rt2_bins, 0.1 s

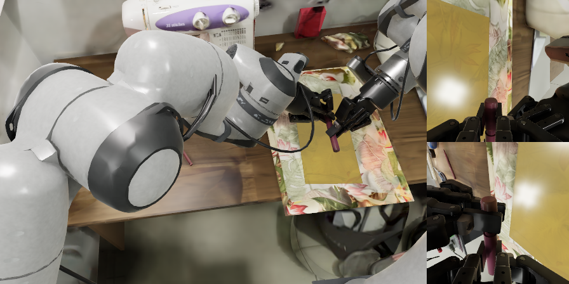R 411 -318 110, -37 71 -60, -1 -65 -76, 16. L 462 -317 105, -9 -76 -64, -1 -65 76, 16. Camera 2 5 873, 48 -2 -88, -9 -99 -3

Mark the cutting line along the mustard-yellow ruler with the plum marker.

0 130 128 128 128 128 128 255 127 128 128 128 128 128 255
